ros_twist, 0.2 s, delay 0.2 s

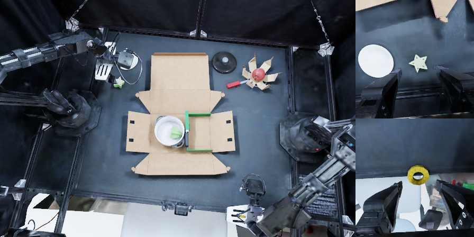R -310 -212 51, 3 -2 -100, -1 -100 2, 61. L 157 308 89, 1 -20 -98, -100 7 -3, 63. Camera -243 30 897, 29 2 -96, 10 -99 1

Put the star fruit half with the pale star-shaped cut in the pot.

right_twist: {linear: {x: -0.006, y: -0.005, z: -0.026}, angular: {x: 0.00, y: 0.00, z: 0.00}}
right_gripper: {position: 0.062}
left_twist: {linear: {x: -0.010, y: 0.013, z: -0.077}, angular: {x: 0.00, y: 0.00, z: 0.00}}
left_gripper: {position: 0.064}
